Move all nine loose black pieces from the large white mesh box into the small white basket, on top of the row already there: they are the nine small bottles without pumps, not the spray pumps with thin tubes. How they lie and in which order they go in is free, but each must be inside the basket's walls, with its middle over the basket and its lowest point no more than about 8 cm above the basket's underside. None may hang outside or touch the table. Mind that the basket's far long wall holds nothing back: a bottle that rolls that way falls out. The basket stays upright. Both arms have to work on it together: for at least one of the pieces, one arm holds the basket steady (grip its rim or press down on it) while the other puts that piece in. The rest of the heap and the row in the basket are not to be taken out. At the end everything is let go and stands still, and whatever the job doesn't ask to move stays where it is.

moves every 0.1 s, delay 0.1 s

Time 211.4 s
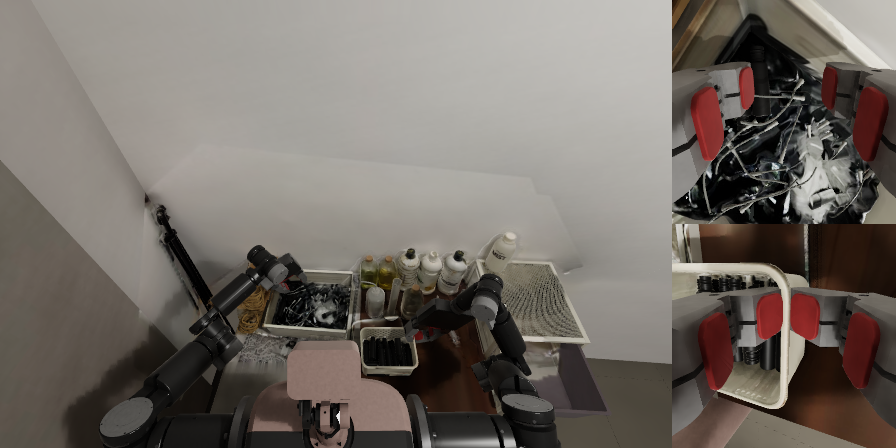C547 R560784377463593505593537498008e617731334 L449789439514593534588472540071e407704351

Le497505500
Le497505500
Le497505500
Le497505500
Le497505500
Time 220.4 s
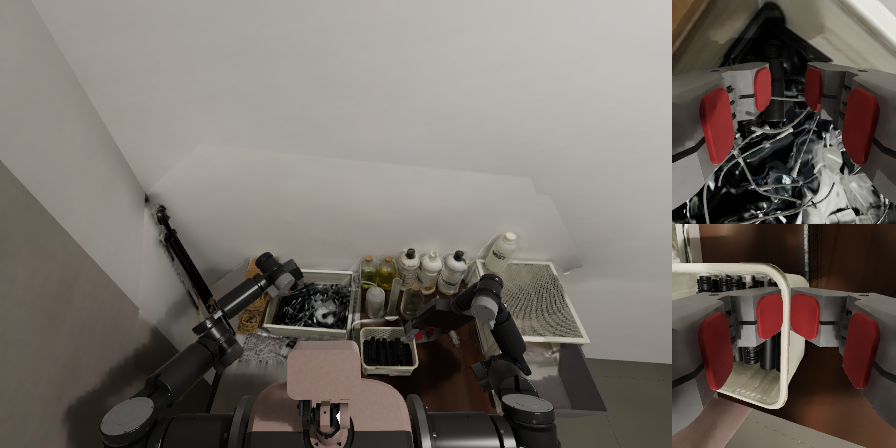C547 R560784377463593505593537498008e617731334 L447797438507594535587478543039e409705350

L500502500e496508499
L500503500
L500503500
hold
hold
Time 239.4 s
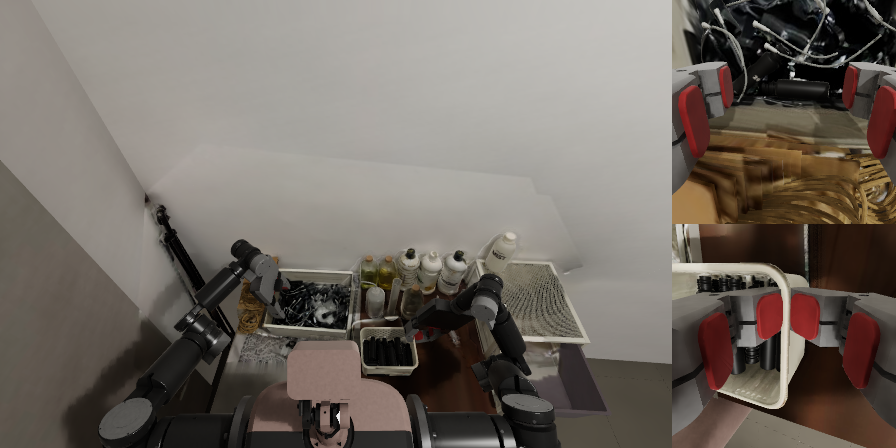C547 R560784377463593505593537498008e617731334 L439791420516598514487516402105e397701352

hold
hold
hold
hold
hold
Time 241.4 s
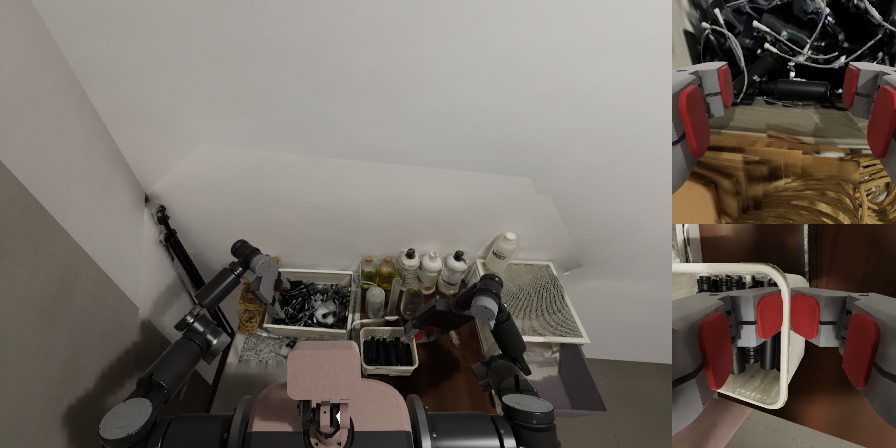C547 R560784377463593505593537498008e617731334 L439791420516598514487516402105e397701352

hold
hold
hold
hold
hold
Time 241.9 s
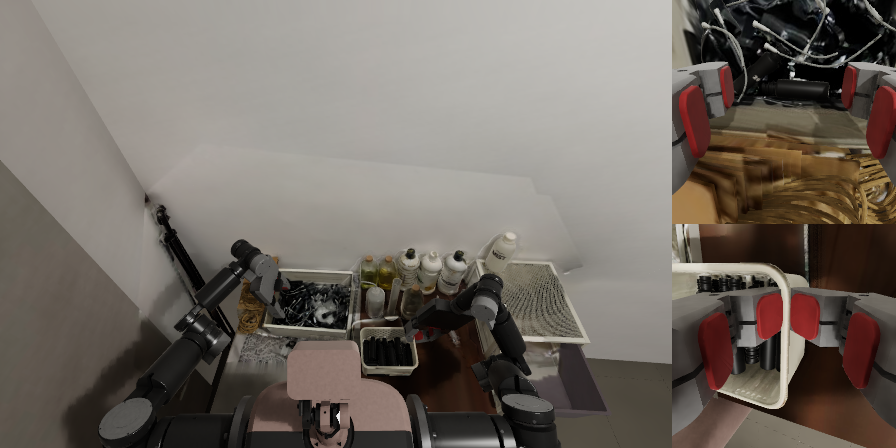C547 R560784377463593505593537498008e617731334 L439791420516598514487516402105e397701352

hold
hold
hold
hold
hold
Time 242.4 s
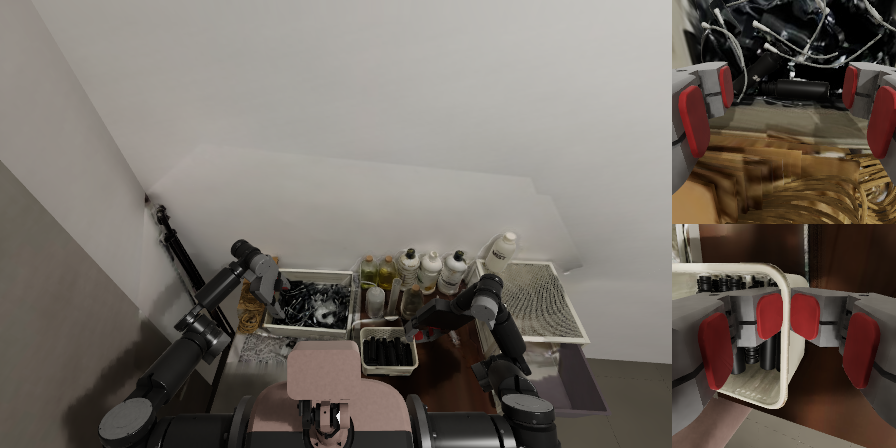C547 R560784377463593505593537498008e617731334 L439791420516598514487516402105e397701352

hold
hold
hold
hold
hold
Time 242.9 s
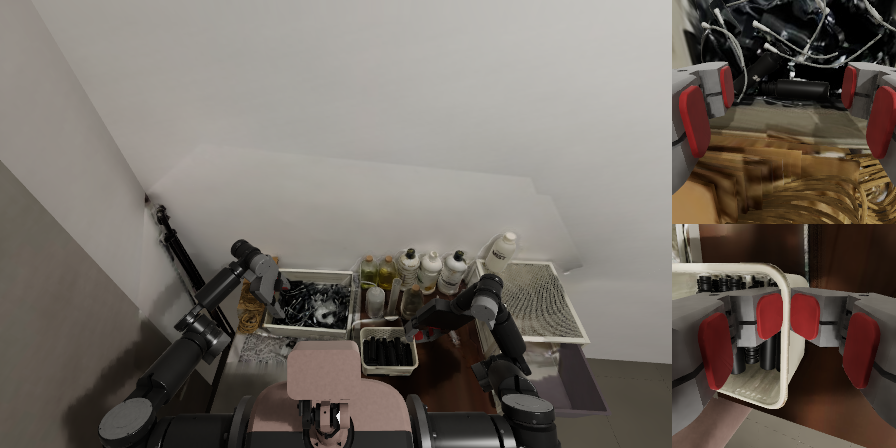C547 R560784377463593505593537498008e617731334 L439791420516598514487516402105e397701352

hold
hold
L500504499499499499500
L501508498497498497500
L500509498496498497500
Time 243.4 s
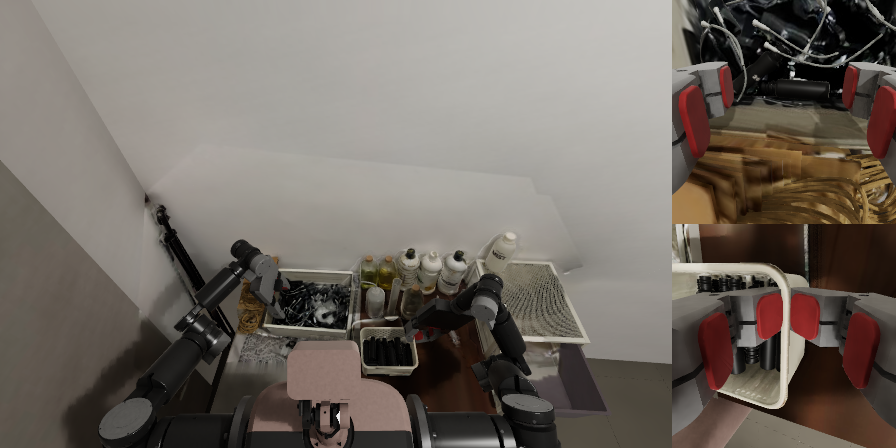C547 R560784377463593505593537498008e617731334 L438793419516598513488515402105e398701352

L500509498496498497500
L502507498497498497500
L501507498497498497500e511486499
L501508499
L501508500
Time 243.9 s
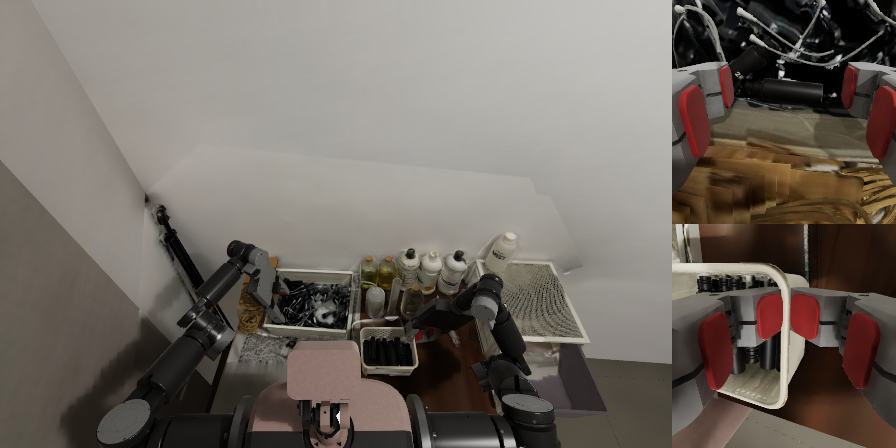C547 R560784377463593505593537498008e617731334 L437798418521597507492509401104e402696352

L500509500
L500509500501500500500
L501509500
L500510500
L500507499
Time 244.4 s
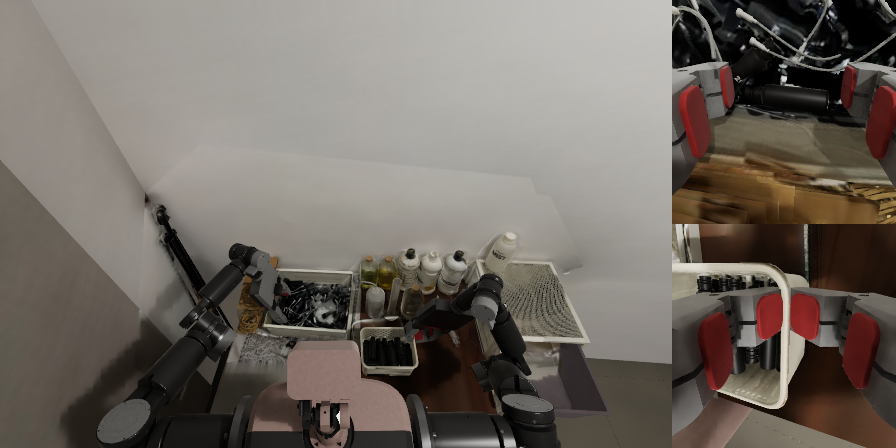C547 R560784377463593505593537498008e617731334 L439801419522597509492511401103e403697352

L500505499
L500504499e495507500
L500500500
L500500500
hold
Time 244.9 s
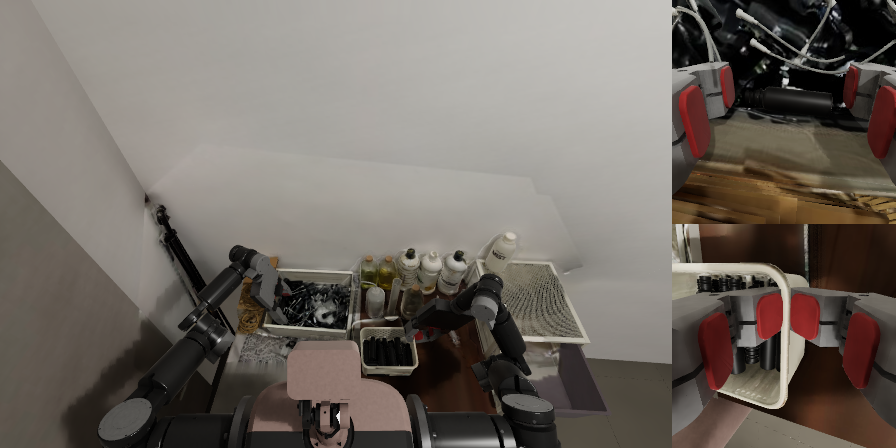C547 R560784377463593505593537498008e617731334 L440802419522597509492511401105e401700352

hold
hold
hold
L500500499
L500499498
L499499498
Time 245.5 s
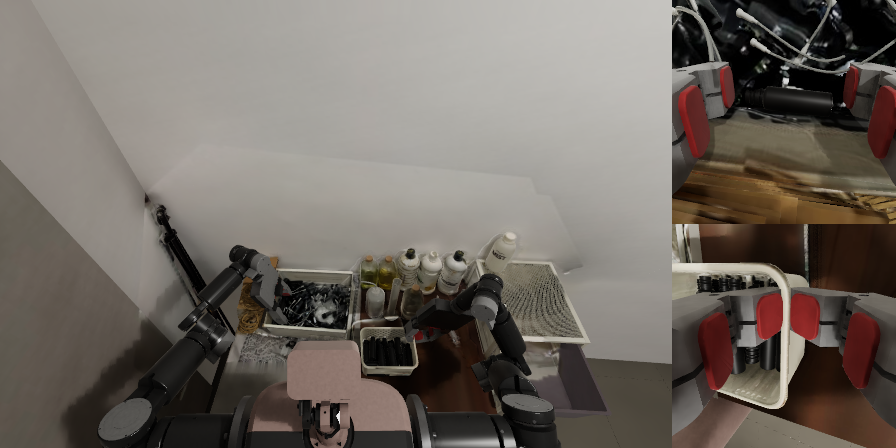C547 R560784377463593505593537498008e617731334 L439802419522597509492511401105e401700352

L499500497e502497500
L500500498499500500500e505494500
L499501498e509491500
L500499497
L500500497e503497500
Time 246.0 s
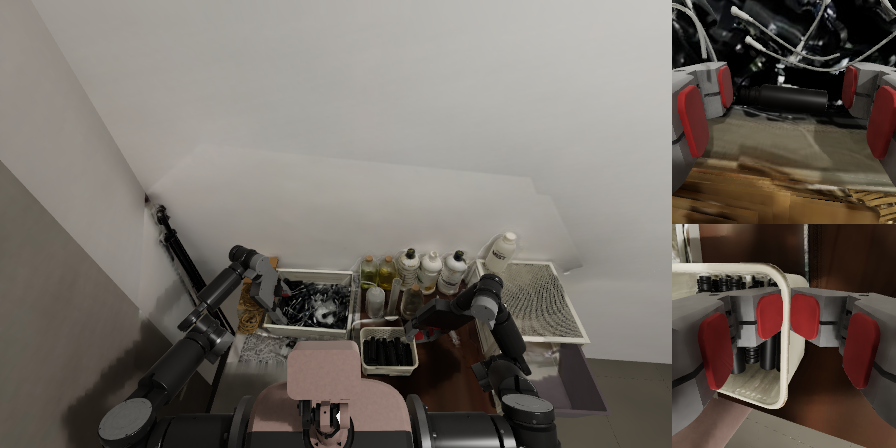C547 R560784377463593505593537498008e617731334 L439802418522597508492510401105e400701352

L500501497499501500500e506492500
L499500498e509489501
Le506494500
L500499499499500500496e504496500
L501500497e504495500
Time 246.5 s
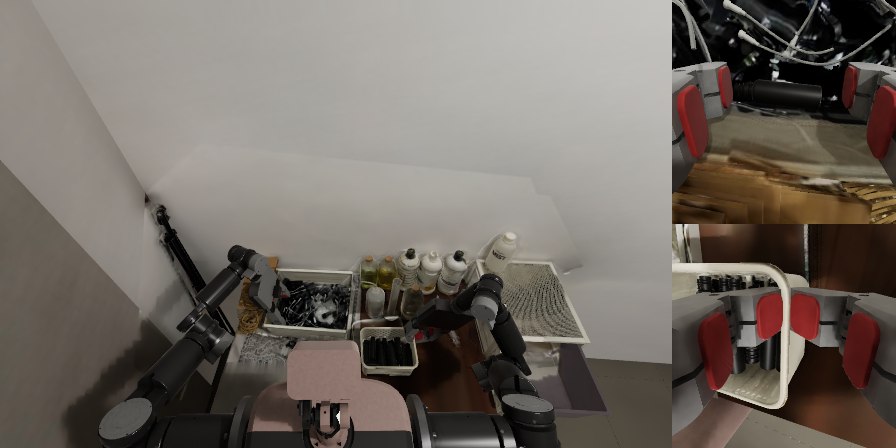C547 R560784377463593505593537498008e617731334 L438803417522597507492509401102e399701352

L500499497
hold
Le502497500
Le504496500
Le504495500
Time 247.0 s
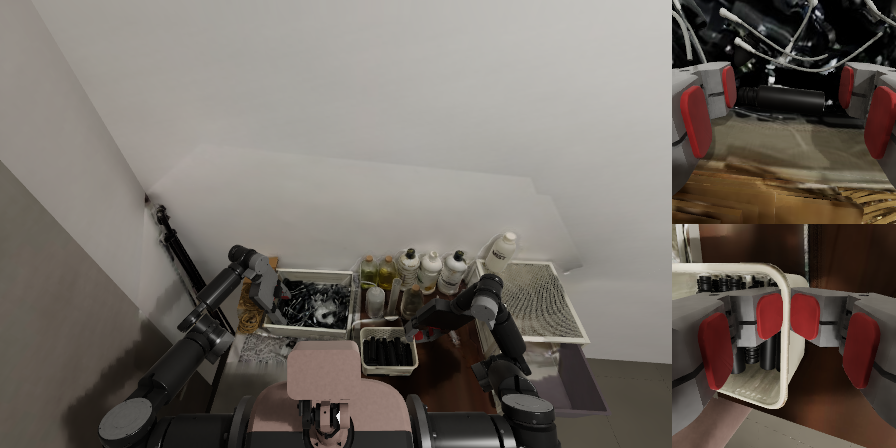C547 R560784377463593505593537498008e617731334 L439802416522597506491508401098e400701352

L500500499499500500505e504495500
Le504495500
hold
Le497504500
Le498504500
